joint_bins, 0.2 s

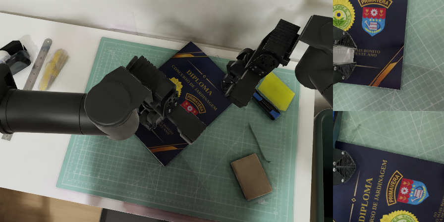R joints -62 -32 69 -69 25 -33 74, 498 -91 30, -1 21 -98, 40 90 19, 0. L joints -61 37 -86 -121 -33 51 -91, 359 79 51, -1 0 -100, -85 53 1, 27. Camera 157 15 783, 30 6 -95, 18 -98 0

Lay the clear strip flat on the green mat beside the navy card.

128 128 128 128 128 128 128 0 122 151 119 93 130 142 128 45
